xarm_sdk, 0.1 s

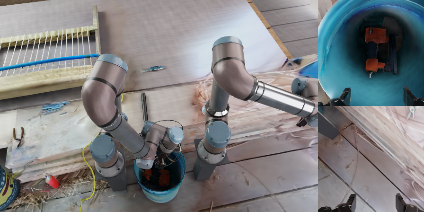R 31 -728 288, 0 0 -100, 73 -69 0, 68. L 9 30 56, 0 34 -94, -100 2 0, 87. Camera -491 78 1363, 55 -7 -83, -13 -99 0
right.set_servo_cartesian([31.2, -727.6, 288.1, 179.9, 0.1, 46.5])
right.set_gripper_position(658)
left.set_servo_cartesian([8.6, 30.5, 56.0, 179.7, 19.6, -91.2])
left.set_gripper_position(842)

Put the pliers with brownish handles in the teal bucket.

right.set_servo_cartesian([31.2, -727.5, 288.2, 179.9, 0.1, 46.5])
right.set_gripper_position(660)
left.set_servo_cartesian([38.3, 16.2, 58.0, 178.9, 18.9, -86.4])
left.set_gripper_position(847)
